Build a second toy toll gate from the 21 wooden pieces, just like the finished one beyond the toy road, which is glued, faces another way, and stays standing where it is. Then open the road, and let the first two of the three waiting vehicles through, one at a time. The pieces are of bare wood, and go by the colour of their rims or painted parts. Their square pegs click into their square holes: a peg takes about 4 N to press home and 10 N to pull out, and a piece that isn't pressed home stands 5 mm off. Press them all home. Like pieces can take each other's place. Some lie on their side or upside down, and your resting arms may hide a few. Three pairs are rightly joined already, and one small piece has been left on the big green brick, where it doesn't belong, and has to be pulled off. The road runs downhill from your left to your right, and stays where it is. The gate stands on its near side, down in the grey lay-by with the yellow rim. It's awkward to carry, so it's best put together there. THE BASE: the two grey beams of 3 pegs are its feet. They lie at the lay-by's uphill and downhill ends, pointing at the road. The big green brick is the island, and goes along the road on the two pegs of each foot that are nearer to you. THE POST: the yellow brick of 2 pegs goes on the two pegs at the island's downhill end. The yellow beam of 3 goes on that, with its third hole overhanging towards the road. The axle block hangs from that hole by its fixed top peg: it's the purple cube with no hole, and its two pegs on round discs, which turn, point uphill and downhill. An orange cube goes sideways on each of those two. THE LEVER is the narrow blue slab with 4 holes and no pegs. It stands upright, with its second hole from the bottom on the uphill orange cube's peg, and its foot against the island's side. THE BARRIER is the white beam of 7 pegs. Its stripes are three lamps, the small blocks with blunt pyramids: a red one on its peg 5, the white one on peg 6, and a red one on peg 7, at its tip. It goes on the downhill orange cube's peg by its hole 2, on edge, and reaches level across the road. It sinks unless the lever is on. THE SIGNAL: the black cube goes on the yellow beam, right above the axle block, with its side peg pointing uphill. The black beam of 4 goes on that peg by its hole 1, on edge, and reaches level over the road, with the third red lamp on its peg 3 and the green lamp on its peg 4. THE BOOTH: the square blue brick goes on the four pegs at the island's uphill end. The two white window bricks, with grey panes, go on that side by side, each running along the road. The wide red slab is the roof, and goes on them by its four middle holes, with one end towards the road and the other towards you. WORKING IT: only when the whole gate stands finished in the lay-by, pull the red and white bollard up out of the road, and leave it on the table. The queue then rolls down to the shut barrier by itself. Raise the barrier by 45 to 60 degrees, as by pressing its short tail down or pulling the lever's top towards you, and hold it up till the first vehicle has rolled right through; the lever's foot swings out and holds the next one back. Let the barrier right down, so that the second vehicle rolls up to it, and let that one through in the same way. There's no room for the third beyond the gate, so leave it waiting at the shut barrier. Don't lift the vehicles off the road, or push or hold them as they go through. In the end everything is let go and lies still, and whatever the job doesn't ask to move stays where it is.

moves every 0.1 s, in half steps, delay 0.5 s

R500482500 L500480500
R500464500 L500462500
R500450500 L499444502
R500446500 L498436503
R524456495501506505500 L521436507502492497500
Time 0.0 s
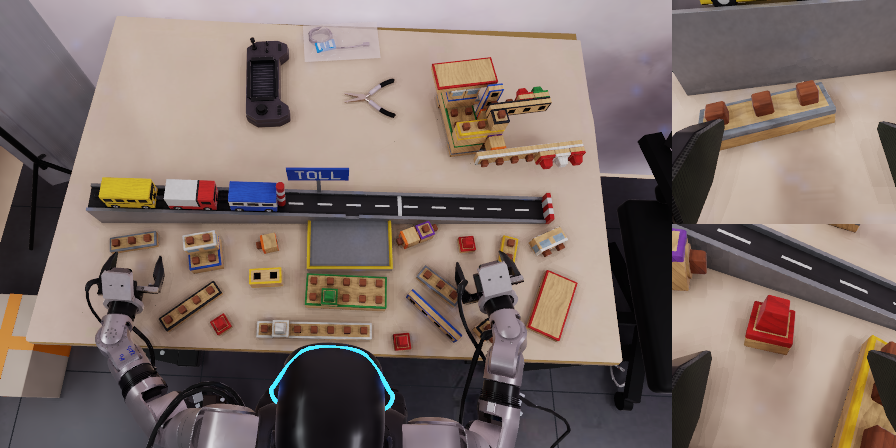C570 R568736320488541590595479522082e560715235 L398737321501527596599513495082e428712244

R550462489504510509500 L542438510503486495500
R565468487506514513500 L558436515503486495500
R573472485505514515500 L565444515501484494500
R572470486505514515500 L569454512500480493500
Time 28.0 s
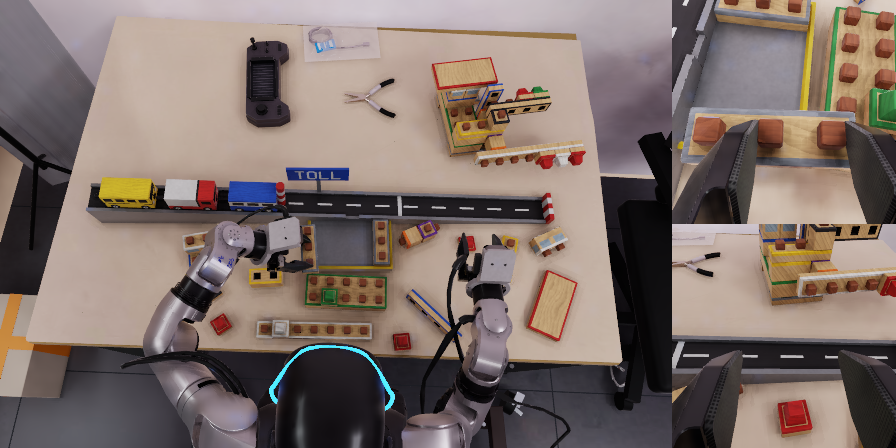C570 R561709323504527596600499496051e551720246 L487725317576565504508497400045e433696274

L508500518505502496490
L510498519505502496490
L508498518505502496490
L506494517506502497490
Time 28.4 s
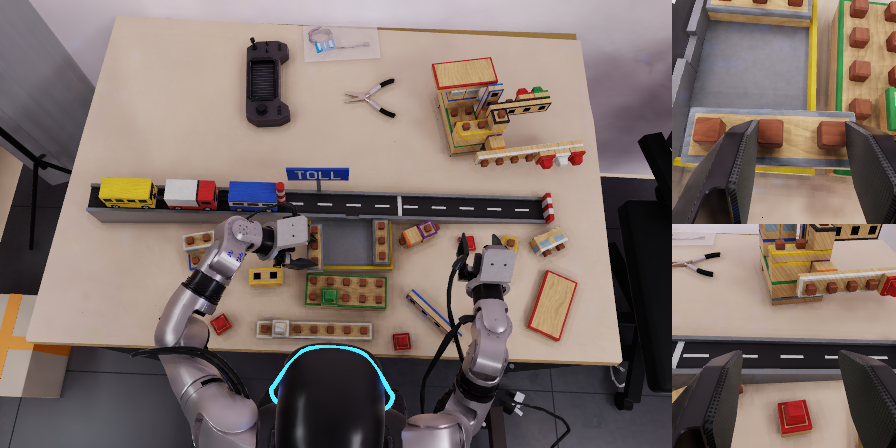C570 R561709323504527596600499496051e551720246 L489728319575566501504497400045e436697277

L504490514506502497490
L505486512505500499490
L504484509
L506484510
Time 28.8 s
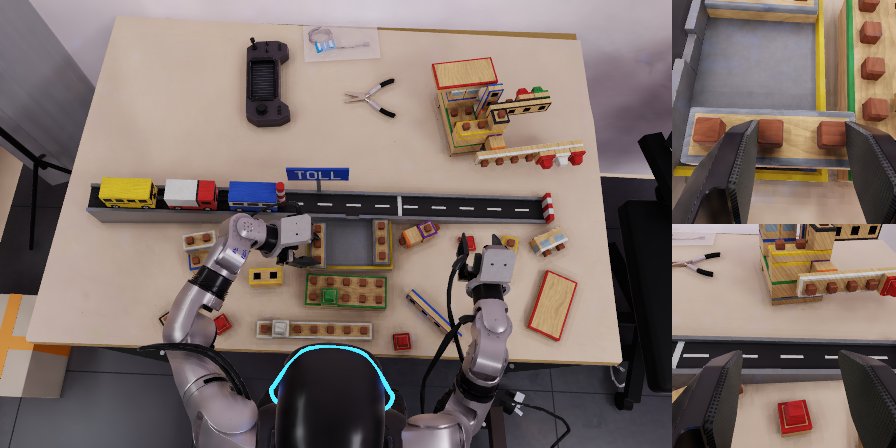C570 R561709323504527596600499496051e551720246 L490730320576566500502497400045e439698278

L506484510505500496490
L504484509505500496490
L503488506
L502490504
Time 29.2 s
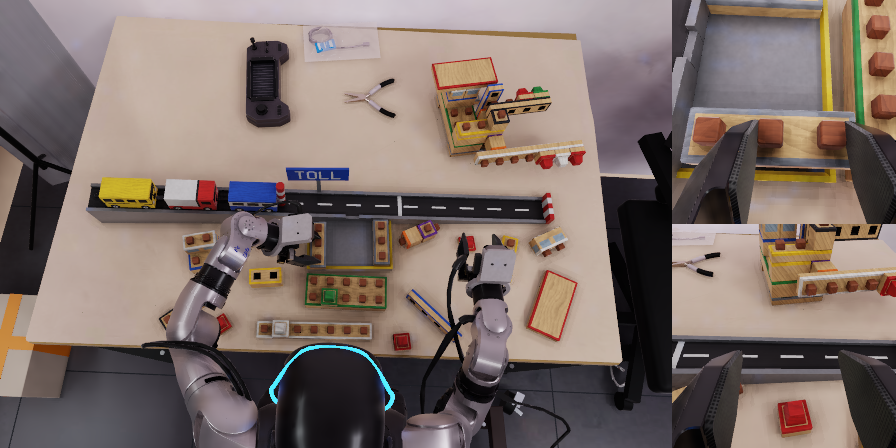C570 R561709323504527596600499496051e551720246 L490731321575566499502497400045e440698279

L502492504
L502494501
hold
hold
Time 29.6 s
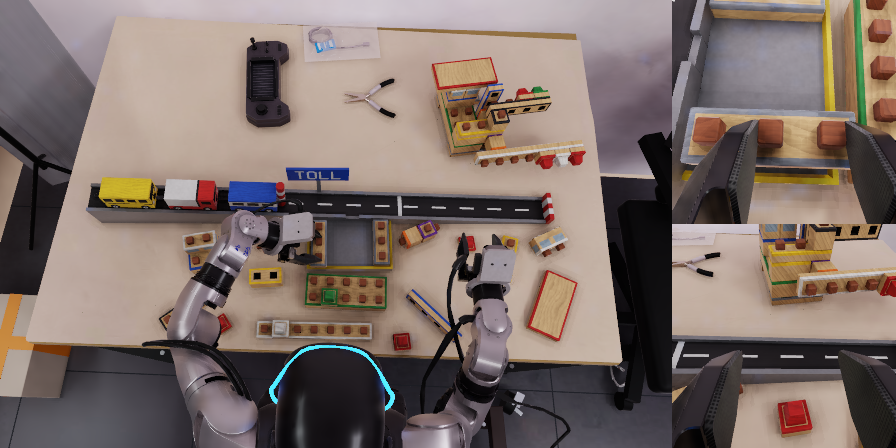C570 R561709323504527596600499496051e551720246 L490730321575566500502498400045e440698279

hold
hold
L500514504
L499526509
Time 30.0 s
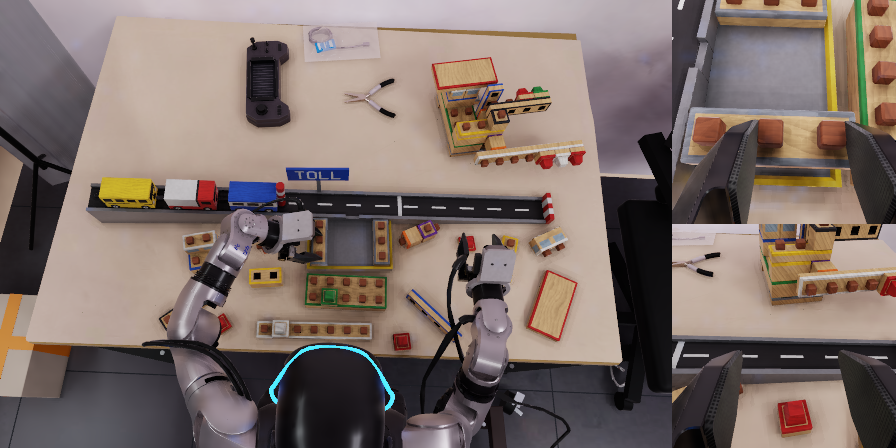C570 R561709323504527596600499496051e551720246 L490729322576565500501499400045e440698279

L497528510501500503490
L494526506
L496524502
L499520502
L498518499
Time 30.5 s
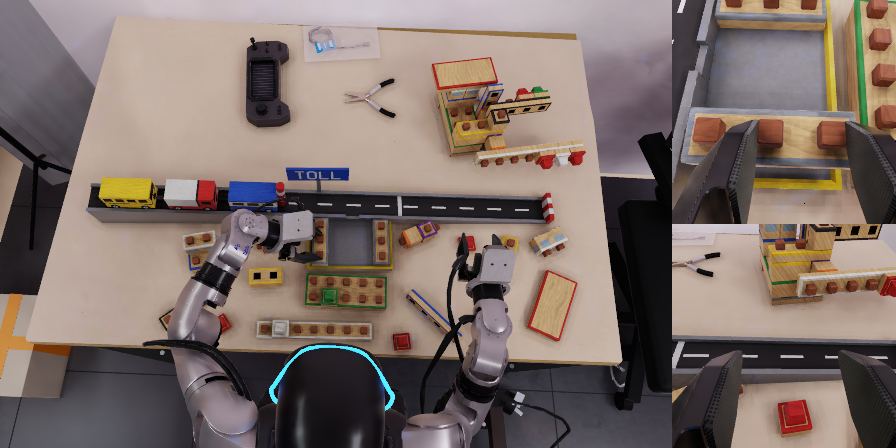C570 R561709323504527596600499496051e551720246 L491730323577564501502499400045e441698279

L498520499
L497516498
L492514498
L489510496
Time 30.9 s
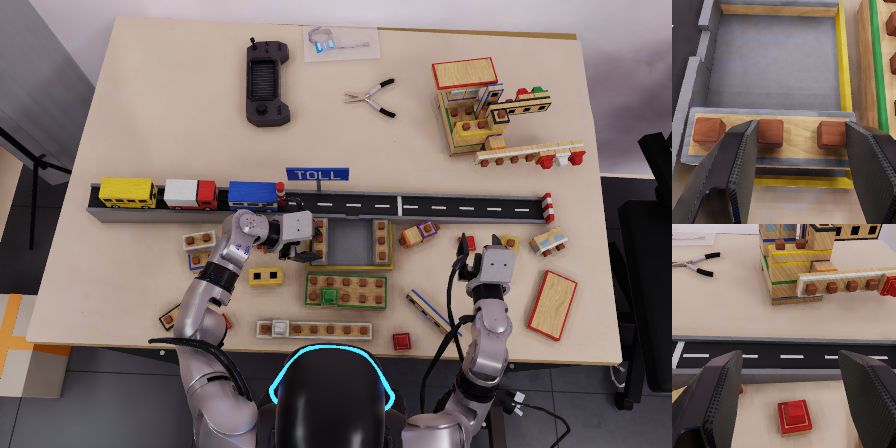C570 R561709323504527596600499496051e551720246 L490733324577564501502500400045e442699280

L485510494
L487510495
L493508496
L495508497
